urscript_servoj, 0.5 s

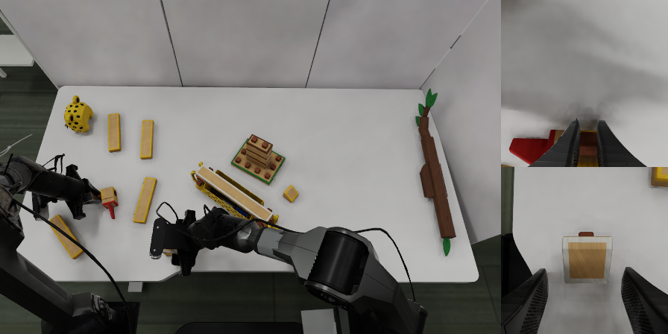R joints 65 126 -82 24 28 -43, 170 167 48, -1 48 -88, 100 1 0, 56. L joints 31 112 -57 -29 45 -58, 302 404 23, 12 -31 -94, 93 37 0, 12. Camera 4 -2 856, 43 -1 -90, 2 -100 2
servoj([1.1326, 2.1950, -1.4289, 0.4112, 0.4929, -0.7535]) # right
rq_move(112) # right
servoj([0.5385, 1.9522, -0.9936, -0.5057, 0.7895, -1.0124]) # left
rq_move(223) # left

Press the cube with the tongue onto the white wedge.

servoj([1.1427, 2.2456, -1.4680, 0.4375, 0.4635, -0.7627]) # right
rq_move(111) # right
rq_move(255) # left
